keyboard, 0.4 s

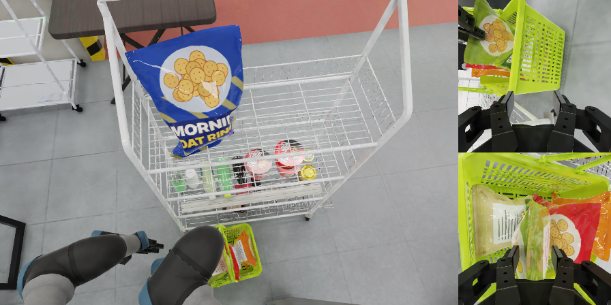R -113 1393 108, 46 88 14, 84 -48 26, 42. L -329 1451 176, 84 53 -7, -53 81 -23, 50. Camera 1651, 0 91 42, 100 -1 0

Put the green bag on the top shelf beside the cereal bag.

R> d6 f3 w2 l1 L> x1
